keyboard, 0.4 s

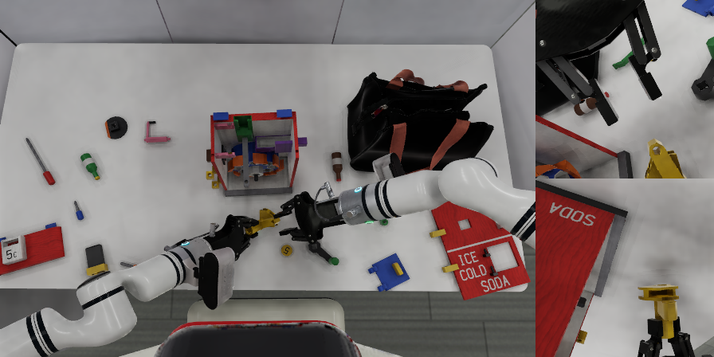R 30 725 106, -73 68 -7, 32 26 -91, 27. L -37 799 104, 60 69 41, -9 56 -82, 20. Camera 866, 0 97 25, 100 0 0

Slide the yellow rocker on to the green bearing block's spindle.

L> d2 f2 i1 x20
